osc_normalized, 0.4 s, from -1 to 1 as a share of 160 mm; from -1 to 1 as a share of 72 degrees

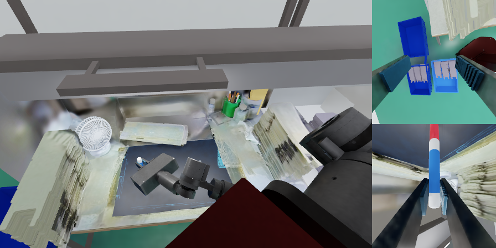R 457 -155 126, 86 8 -50, -10 100 -1, 16. L 404 375 337, 29 -3 -96, -64 -75 -17, 74. Base. Head -39 45. Camera 39 -48 739, 55 -45 -71, -63 -78 0

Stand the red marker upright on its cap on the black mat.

[0.006, 0.005, -0.023, 0.003, 0.000, 0.001, 1.00, 0.000, 0.000, 0.000, 0.000, 0.000, 0.000, -1.00, 0.000, 0.000, 0.000, 0.000, 0.000]
